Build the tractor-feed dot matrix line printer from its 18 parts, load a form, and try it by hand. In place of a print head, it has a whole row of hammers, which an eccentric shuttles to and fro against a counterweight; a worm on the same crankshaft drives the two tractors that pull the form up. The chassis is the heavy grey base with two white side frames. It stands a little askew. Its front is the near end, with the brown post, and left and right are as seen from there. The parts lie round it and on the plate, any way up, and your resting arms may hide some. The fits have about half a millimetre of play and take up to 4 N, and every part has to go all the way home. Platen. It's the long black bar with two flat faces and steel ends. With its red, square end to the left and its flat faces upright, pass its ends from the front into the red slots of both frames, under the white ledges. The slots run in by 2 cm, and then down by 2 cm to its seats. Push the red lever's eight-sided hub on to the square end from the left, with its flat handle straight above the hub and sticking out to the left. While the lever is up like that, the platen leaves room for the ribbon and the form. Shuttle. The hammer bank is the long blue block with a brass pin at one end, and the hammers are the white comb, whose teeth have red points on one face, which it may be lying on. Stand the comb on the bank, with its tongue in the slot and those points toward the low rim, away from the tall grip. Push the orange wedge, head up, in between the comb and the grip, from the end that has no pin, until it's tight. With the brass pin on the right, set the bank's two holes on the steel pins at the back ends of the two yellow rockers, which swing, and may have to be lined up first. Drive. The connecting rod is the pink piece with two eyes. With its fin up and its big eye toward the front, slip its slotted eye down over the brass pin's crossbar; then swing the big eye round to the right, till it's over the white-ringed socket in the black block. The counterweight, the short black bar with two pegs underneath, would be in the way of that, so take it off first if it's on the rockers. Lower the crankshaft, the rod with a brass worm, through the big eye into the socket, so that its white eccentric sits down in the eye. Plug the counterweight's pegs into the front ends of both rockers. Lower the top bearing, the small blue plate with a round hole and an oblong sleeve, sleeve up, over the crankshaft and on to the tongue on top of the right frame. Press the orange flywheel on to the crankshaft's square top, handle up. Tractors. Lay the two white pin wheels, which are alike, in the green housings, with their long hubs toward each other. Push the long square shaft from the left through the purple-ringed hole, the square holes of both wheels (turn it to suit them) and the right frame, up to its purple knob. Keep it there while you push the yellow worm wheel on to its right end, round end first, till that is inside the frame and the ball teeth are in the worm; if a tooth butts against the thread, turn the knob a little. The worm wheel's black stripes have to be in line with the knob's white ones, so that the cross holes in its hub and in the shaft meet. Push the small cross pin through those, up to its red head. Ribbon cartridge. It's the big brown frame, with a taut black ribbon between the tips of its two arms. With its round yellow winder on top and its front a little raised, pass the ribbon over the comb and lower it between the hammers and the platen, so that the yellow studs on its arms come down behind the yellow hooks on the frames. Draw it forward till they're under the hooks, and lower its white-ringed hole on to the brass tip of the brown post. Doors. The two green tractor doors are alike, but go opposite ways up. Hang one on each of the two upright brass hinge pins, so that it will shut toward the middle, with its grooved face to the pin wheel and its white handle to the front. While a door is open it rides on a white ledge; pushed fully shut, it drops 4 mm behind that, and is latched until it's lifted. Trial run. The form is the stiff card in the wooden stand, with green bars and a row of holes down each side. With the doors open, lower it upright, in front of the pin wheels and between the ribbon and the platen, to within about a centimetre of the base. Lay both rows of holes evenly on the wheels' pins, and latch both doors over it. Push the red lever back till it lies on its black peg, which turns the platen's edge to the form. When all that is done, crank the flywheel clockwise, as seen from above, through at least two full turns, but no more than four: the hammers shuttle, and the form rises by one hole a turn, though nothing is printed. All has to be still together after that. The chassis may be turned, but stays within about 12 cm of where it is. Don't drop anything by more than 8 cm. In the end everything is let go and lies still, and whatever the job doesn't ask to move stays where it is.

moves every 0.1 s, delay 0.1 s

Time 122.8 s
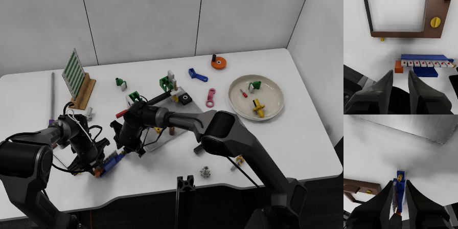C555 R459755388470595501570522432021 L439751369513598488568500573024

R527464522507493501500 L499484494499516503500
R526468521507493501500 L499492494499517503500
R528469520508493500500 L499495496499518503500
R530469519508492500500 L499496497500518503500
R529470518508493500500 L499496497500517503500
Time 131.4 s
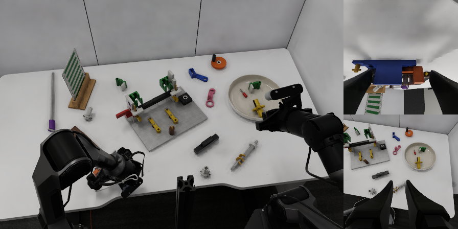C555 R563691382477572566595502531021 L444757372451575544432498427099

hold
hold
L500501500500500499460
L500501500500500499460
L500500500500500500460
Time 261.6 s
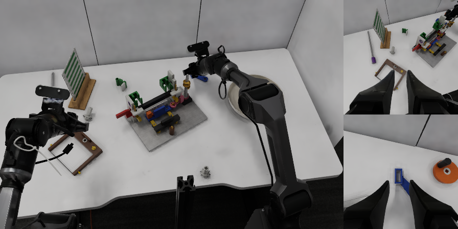C555 R521750474478578558593500536034 L432692378508576565599503484019

R496503504 L491496485503494498500
R496499503 L492497487502495499500
R497495502 L494497488502496499500
R497494502 L495497488502496499500
R497493502 L495498489502496499500
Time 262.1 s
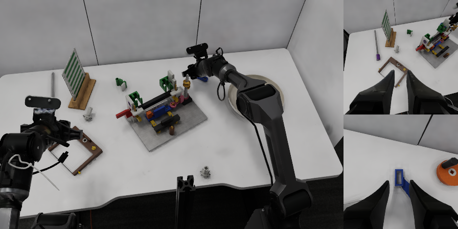C555 R521753475478578558593500536034 L429690372505573568600502491019

R498493501 L495498489502496499500
R498495501 L494498489502496499500
R499496501 L495498491502497499500
R500496500 L497497494
R500497500 L501497496
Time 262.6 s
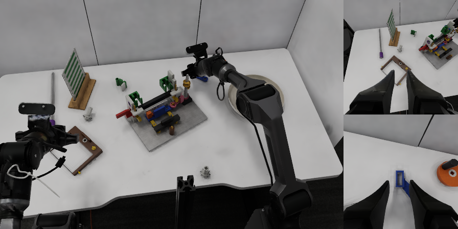C555 R520752476477578559593501536034 L426691369501571570600501497019

R500497500 L502497497
R500498500 L503497497
L503497497
L502498497
L501498498
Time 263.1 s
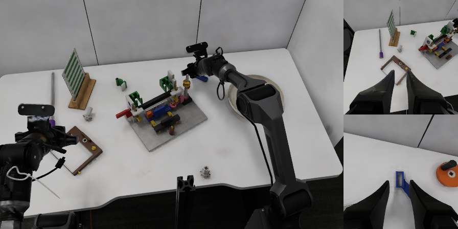C555 R520751476477577559593501536034 L426690368501571570600501497019

hold
hold
hold
hold
hold
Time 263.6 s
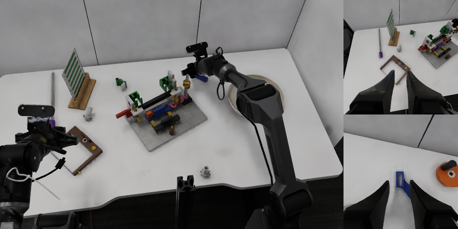C555 R520751476477577559593501536034 L426690368502571570600501497019

R500507505498499500500
R500512509497499499500
R501512509497499499500
R501517506496500499500
R502518505496500499500
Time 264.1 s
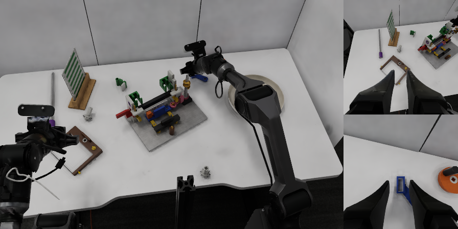C555 R518752478476577559593500537034 L426690368502571571600501497019

R502517505496501499500
R503514503496501499500
R503513503497501499500
R503513504
R502513505
